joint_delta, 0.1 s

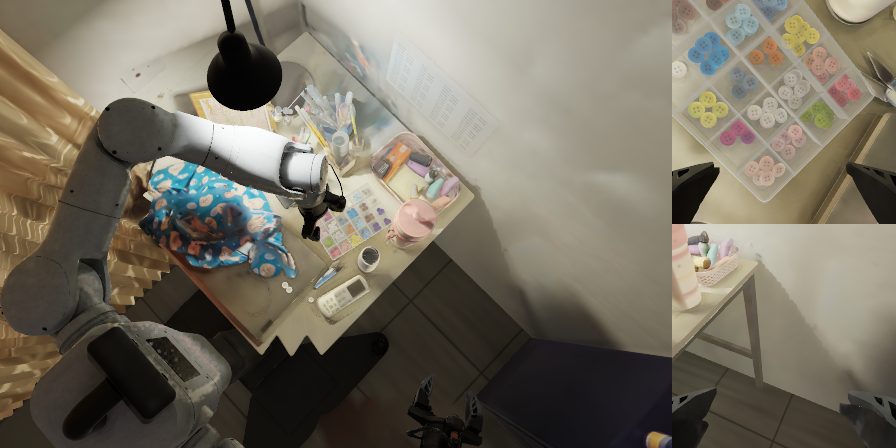R joints -110 -66 138 -115 -3 38 70, 366 -410 169, 76 30 -57, 39 -92 4, 79. L joints -9 -63 37 -84 -100 50 -11, 427 66 63, -6 -23 -97, -79 -58 19, 78. Camera 304 -122 1172, 13 14 -98, 72 -69 0

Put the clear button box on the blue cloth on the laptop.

L497488508516499500489501
